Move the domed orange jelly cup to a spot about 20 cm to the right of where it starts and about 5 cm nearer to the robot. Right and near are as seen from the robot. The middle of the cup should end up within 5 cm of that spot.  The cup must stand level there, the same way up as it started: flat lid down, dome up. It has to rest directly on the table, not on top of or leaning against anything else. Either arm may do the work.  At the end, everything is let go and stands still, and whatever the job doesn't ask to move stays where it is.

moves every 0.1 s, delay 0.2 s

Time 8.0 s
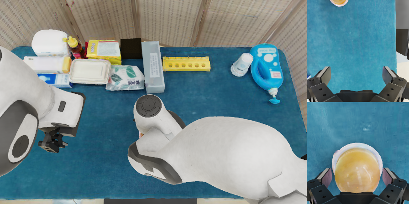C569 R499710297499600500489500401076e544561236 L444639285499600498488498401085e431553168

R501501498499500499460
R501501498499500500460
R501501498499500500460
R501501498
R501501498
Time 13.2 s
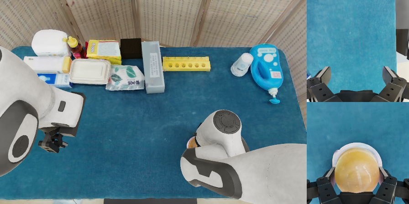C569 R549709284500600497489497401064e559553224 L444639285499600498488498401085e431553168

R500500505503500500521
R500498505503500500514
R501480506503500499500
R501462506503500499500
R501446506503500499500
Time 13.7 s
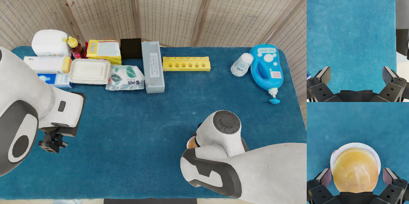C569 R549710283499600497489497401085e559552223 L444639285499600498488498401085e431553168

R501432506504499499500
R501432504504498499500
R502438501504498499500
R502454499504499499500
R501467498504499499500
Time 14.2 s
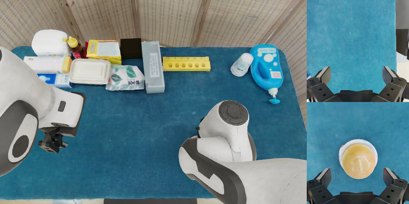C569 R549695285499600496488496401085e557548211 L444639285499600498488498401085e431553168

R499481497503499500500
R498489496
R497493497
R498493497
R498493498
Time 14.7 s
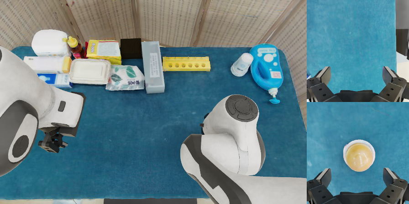C569 R550687285500600498488498401085e555546200 L444639285499600498488498401085e431553168

R497493498
R497492498
R497492499
R497492499
R497492499
R497492499
R497492499
R498492499
R499493498
R500496498
R500498498
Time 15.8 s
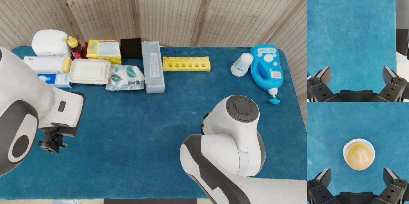C569 R549686285500600499489499401085e555546199 L444639285499600498488498401085e431553168

R500499498
hold
hold
hold
hold
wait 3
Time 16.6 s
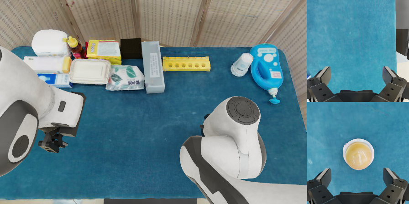C569 R549685285500600499489499401085e555546198 L444639285499600498488498401085e431553168

hold
hold
hold
hold
hold
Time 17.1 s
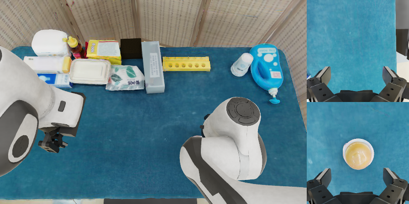C569 R549685285500600500489500401085e555545197 L444639285499600498488498401085e431553168

hold
hold
hold
hold
hold
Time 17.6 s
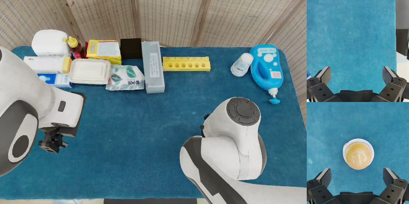C569 R549685285500600500489500401085e555545197 L444639285499600498488498401085e431553168

done
